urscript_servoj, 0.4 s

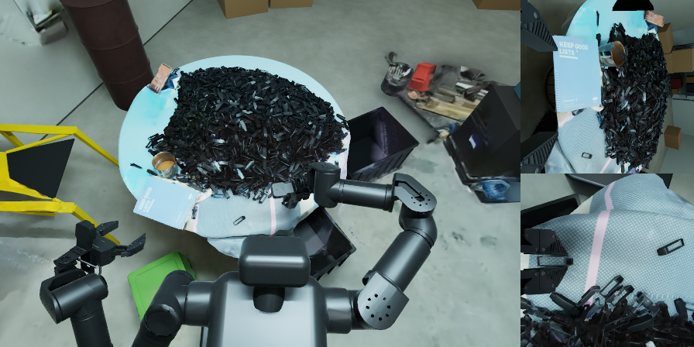R joints -99 -45 108 -117 -36 49 43, 455 -89 50, 12 21 -97, 96 24 17, 16. L joints 37 25 80 -146 26 66 -74, 263 447 197, 74 -33 -59, -38 -92 4, 108. Camera -117 29 1174, 53 0 -85, 3 -100 2
servoj([-1.7265, -0.7794, 1.8824, -2.0351, -0.6224, 0.8510, 0.7515]) # right
rq_move(218) # right
servoj([0.6487, 0.4322, 1.3949, -2.5399, 0.4515, 1.1437, -1.2919]) # left
rq_move(0) # left

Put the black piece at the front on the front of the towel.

servoj([-1.7005, -0.7732, 1.8950, -2.0170, -0.6071, 0.8120, 0.7361]) # right
rq_move(255) # right
